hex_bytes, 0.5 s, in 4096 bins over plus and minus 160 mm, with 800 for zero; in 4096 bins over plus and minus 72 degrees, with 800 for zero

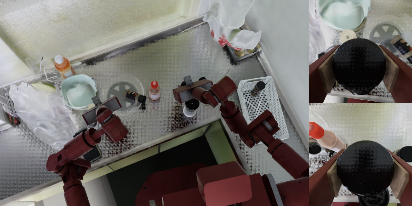R 123 1305 472, -22 85 47, 94 5 34, 38. L -223 1295 379, -21 91 36, 87 0 50, 38. Camera 1497, 0 96 29, 100 0 0

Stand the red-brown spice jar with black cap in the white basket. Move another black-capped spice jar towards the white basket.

895E336D66F8847A03FFF468CA07577328019BEFFF
